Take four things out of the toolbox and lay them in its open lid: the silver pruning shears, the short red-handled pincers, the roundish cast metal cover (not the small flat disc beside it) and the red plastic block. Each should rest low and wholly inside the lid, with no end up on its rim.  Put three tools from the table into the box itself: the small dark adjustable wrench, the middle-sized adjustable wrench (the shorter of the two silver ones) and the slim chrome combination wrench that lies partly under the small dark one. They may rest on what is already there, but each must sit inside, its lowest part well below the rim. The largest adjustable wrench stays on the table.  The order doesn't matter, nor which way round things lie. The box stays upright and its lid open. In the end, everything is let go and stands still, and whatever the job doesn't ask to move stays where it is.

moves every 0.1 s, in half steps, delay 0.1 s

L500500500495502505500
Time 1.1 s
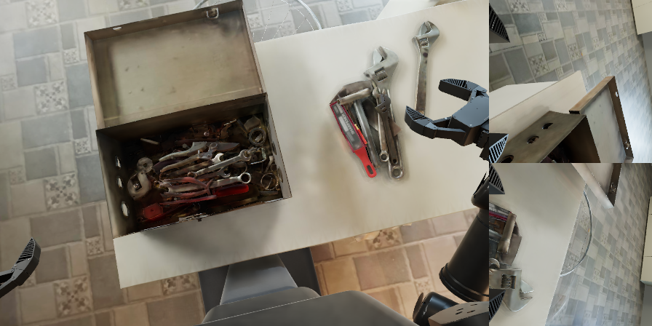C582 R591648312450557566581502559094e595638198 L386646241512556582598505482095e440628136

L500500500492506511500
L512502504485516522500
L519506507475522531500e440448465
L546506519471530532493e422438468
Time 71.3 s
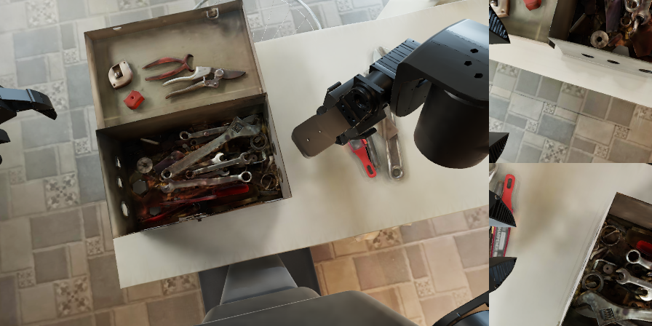C582 R545643290500600500443500582034e617552260 L392643290500600500412500452093e386577218

R516496500
R506498501
hold
hold
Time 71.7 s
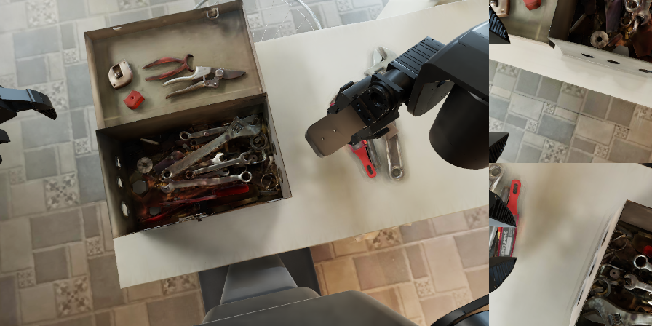C582 R549643290500600500443500582034e620554256 L392643290500600500412500452093e386577218

hold
hold
hold
hold
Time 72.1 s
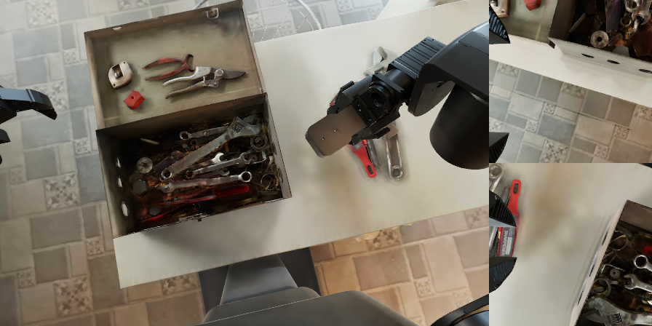C582 R549643290500600500443500582034e621554256 L392643290500600500412500452093e386577218

hold
hold
hold
hold
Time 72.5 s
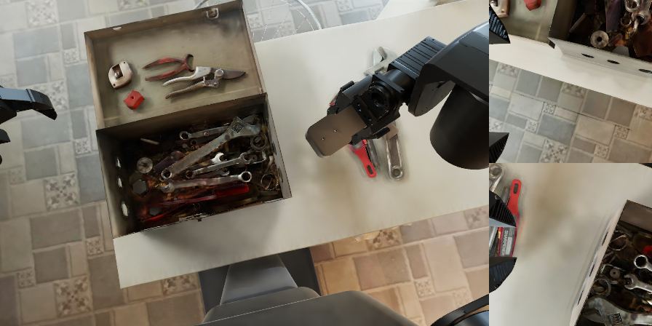C582 R549643290500600500443500582034e621554256 L392643290500600500412500452093e386577218

hold
hold
hold
hold
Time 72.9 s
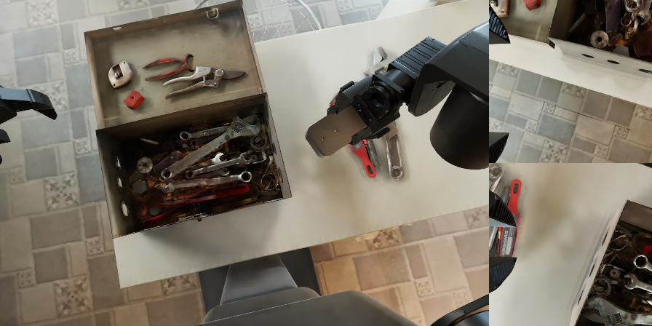C582 R549643290500600500443500582034e621554256 L392643290500600500412500452093e386577218

done
